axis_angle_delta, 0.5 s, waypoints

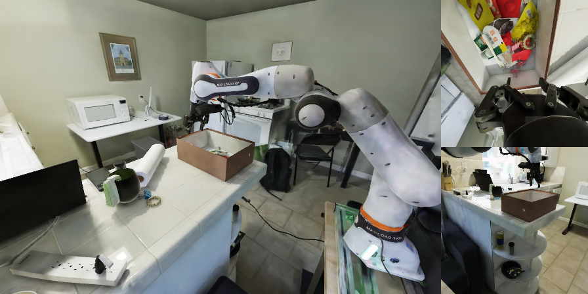R 818 -12 157, 23 -3 -97, 30 95 4, 76. Camera 262 676 471, 45 -79 -42, -86 -51 2

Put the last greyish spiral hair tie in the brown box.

position: -6.1 20.2 -1.4; rotation: 0.20 0.51 0.84 10.1; gripper: 7.5
